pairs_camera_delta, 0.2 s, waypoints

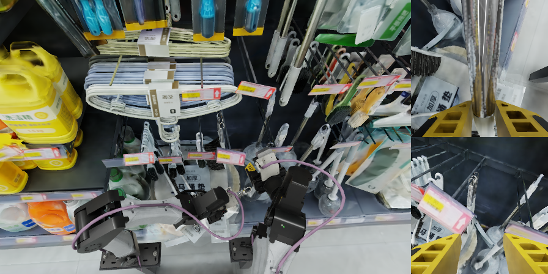R 165 81 749, -26 -53 81, 90 -43 1, 43. L 59 250 906, 47 11 87, 40 86 -33, 21. Camera 1245, 0 -57 -82

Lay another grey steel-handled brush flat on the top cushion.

R: position x=+0 y=+0 z=+0 rotation rx=+0.0 ry=+0.0 rz=-0.1 grip=+1 | L: position x=-29 y=+47 z=+38 rotation rx=-0.3 ry=-0.7 rz=+27.6 grip=-21
